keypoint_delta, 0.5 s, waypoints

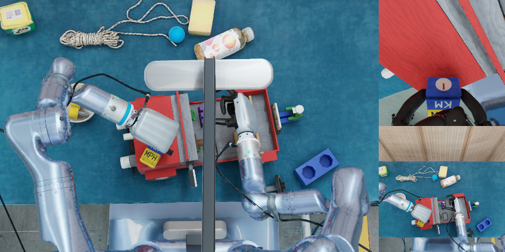R 59 1192 362, -93 -1 36, 36 0 93, 57, tips -36 92 122, -52 136 137, -53 87 95, -55 85 65, -70 83 53. L -82 1172 247, -16 94 -30, 89 1 -46, 39, tips 23 97 120, 45 125 140, 38 76 82, 48 75 63, 62 70 51. Camera 1346, 0 97 25, 100 0 0

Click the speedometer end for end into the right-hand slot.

R500500500502500504498500496t500501499i500500500 L514465549513501523578501464i500500500r500500500l500500500
